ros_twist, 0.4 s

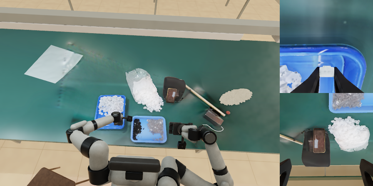R 278 -247 340, 55 2 -83, -2 100 1, 89. L 405 156 26, -3 0 -100, -100 -6 3, 18. Camera -92 -6 1215, 57 0 -82, 5 -100 3

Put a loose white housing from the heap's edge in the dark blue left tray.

right_twist: {linear: {x: 0.000, y: 0.000, z: 0.000}, angular: {x: 0.00, y: 0.00, z: 0.00}}
right_gripper: {position: 0.089}
left_twist: {linear: {x: 0.000, y: 0.002, z: -0.019}, angular: {x: 0.00, y: 0.00, z: 0.00}}
left_gripper: {position: 0.015}
